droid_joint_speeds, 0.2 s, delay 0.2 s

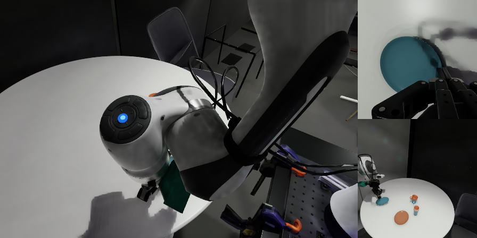R joints 15 30 6 -126 -36 145 51, 485 150 23, 1 -30 -95, -4 95 -30, 3. Camera 344 403 537, 28 -67 -69, -88 -46 9

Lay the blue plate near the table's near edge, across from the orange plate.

[0.00, 0.01, 0.00, 0.01, -0.01, 0.01, 0.00, 0.78]
